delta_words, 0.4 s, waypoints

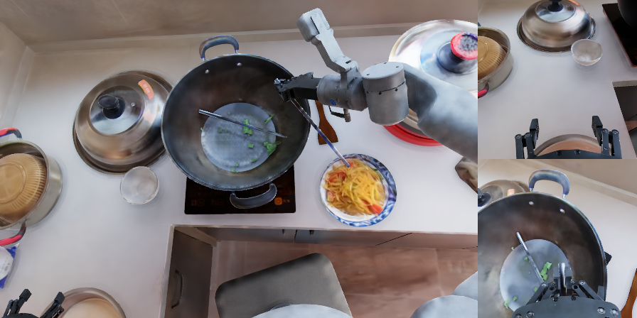R 10 636 398, -62 61 50, 75 25 61, 6. L -492 665 -42, 6 57 82, 100 -1 -6, 70. Camera 874, -12 93 34, 99 13 0

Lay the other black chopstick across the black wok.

R left 124 up 64 away 13 tipaway 13 ccw 16 tipright 10 close 6
